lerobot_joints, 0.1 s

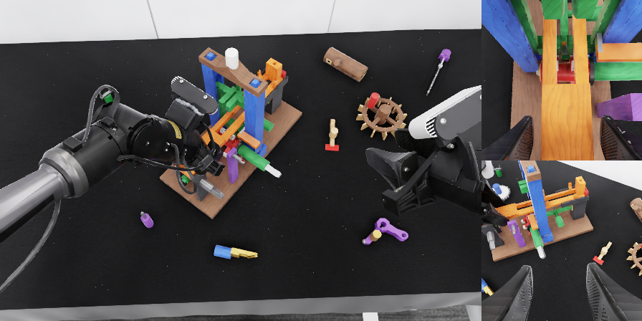R joints 27 49 -61 2 53 -2, 224 -177 296, 68 42 -61, 51 -86 -2, 40. L joints -36 95 -70 -3 38 8, 343 60 110, 38 -33 -87, -66 -75 0, 50. Camera 2 -3 704, 47 0 -88, -4 -100 -2
{"right_j1.pos": 27.3, "right_j2.pos": 49.4, "right_j3.pos": -60.9, "right_j4.pos": 1.5, "right_j5.pos": 53.1, "right_j6.pos": -1.7, "right_grip.pos": 40, "left_j1.pos": -35.6, "left_j2.pos": 95.0, "left_j3.pos": -69.7, "left_j4.pos": -2.9, "left_j5.pos": 38.2, "left_j6.pos": 8.4, "left_grip.pos": 50}

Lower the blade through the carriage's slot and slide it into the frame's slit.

{"right_j1.pos": 25.3, "right_j2.pos": 54.8, "right_j3.pos": -61.9, "right_j4.pos": 5.9, "right_j5.pos": 46.8, "right_j6.pos": -5.1, "right_grip.pos": 32, "left_j1.pos": -35.7, "left_j2.pos": 91.2, "left_j3.pos": -70.2, "left_j4.pos": -2.6, "left_j5.pos": 42.0, "left_j6.pos": 7.3, "left_grip.pos": 51}
